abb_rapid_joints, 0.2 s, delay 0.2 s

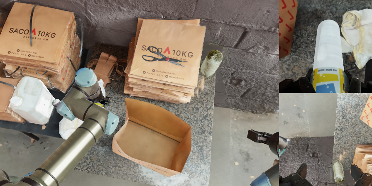R joints 45 -126 110 -95 -72 -41, 372 -369 423, 45 1 -89, 0 100 1, 87. L joints 71 -91 119 -121 -89 -18, 472 297 155, 5 2 -100, -1 100 2, 59. Camera 92 22 1254, 39 7 -92, 18 -98 0
T_ROB_R: MoveAbsJ [44.8,-126.0,110.4,-94.7,-71.5,-40.6], vmax, fine, tool0;
T_ROB_R: g_MoveTo 87.2;
T_ROB_L: MoveAbsJ [71.3,-90.8,118.8,-121.0,-88.5,-18.0], vmax, fine, tool0;
T_ROB_L: g_MoveTo 59.2;

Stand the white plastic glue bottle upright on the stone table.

T_ROB_L: MoveAbsJ [72.8,-93.0,133.1,-160.3,-94.2,0.5], vmax, fine, tool0;
T_ROB_L: g_MoveTo 19.0;
